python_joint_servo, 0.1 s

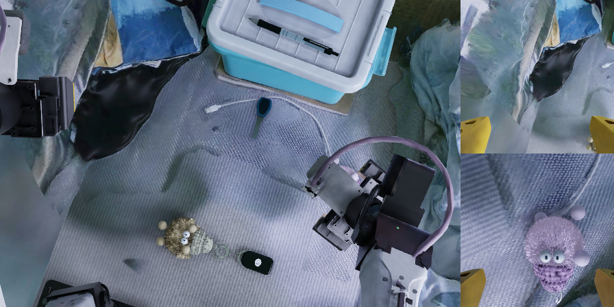R joints -5 82 45 -34 -15 -72, 298 -155 66, 35 23 -91, 89 -38 24, 81. L joints 28 77 99 -84 7 12, 255 285 318, 47 13 -87, 25 -97 0, 74. Camera 114 -18 954, 22 7 -97, 30 -96 0
right.servo_j([-0.091, 1.431, 0.793, -0.592, -0.256, -1.264])
right.gripper.move(0.081)
left.servo_j([0.494, 1.342, 1.733, -1.465, 0.123, 0.213])
left.gripper.move(0.074)

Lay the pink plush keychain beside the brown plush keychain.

right.servo_j([-0.101, 1.449, 0.827, -0.591, -0.235, -1.251])
right.gripper.move(0.082)
